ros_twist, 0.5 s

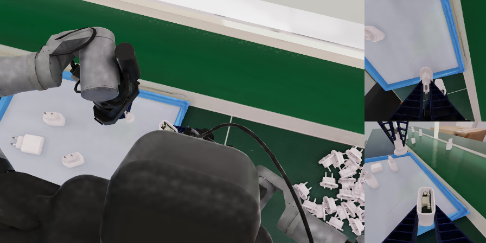R 297 72 96, 40 86 -33, 91 -42 0, 26. L 293 178 178, 1 -1 -100, 93 -36 1, 12. Camera 34 -34 1167, 27 7 -96, 26 -97 0

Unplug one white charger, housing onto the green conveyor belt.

right_twist: {linear: {x: 0.257, y: -0.081, z: -0.050}, angular: {x: 0.01, y: 0.00, z: -0.51}}
right_gripper: {position: 0.000}
left_twist: {linear: {x: -0.087, y: 0.091, z: -0.133}, angular: {x: 0.01, y: 0.01, z: 0.79}}
left_gripper: {position: 0.000}
